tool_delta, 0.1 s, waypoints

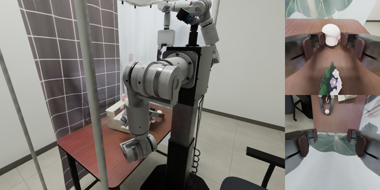R 208 160 1343, -2 100 -3, -80 0 60, 101. L 164 624 1167, 55 46 69, 78 1 -62, 46. Camera 651, 0 34 94, 100 0 0

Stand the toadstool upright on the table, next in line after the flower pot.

R500500500500500500500 L498500501499500500499
